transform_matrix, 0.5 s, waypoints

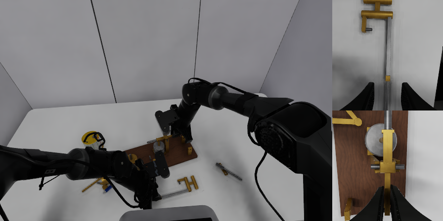R 405 -67 100, 15 24 -96, 94 26 21, 6. L 219 9 57, 7 -41 -91, -98 -19 1, 29. Camera -36 -13 635, 73 -4 -69, -7 -100 -1
right matrix: -0.305 0.940 0.153 0.405 0.935 0.265 0.236 -0.067 0.182 0.215 -0.960 0.100; gripper: 0.006
left matrix: 0.178 -0.981 0.073 0.219 -0.890 -0.192 -0.415 0.009 0.421 0.009 -0.907 0.057; gripper: 0.029

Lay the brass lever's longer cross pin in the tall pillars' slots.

right matrix: -0.306 0.939 0.157 0.406 0.935 0.265 0.238 -0.067 0.181 0.220 -0.959 0.108; gripper: 0.000
left matrix: 0.178 -0.981 0.073 0.219 -0.889 -0.192 -0.415 0.010 0.421 0.009 -0.907 0.057
